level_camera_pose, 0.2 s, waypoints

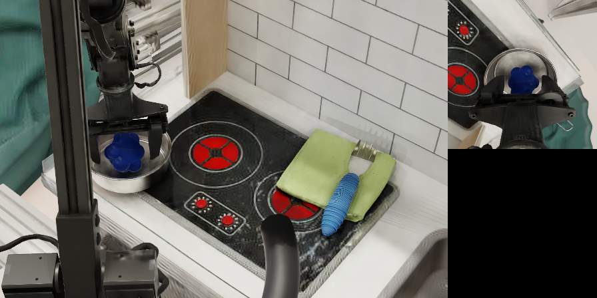R -109 583 586, 0 100 2, -99 0 -12, 56. Camera 611, 0 71 71, 100 0 0
R473646396500600502401500488056

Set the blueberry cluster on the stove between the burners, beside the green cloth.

R473647396500600501401500488051
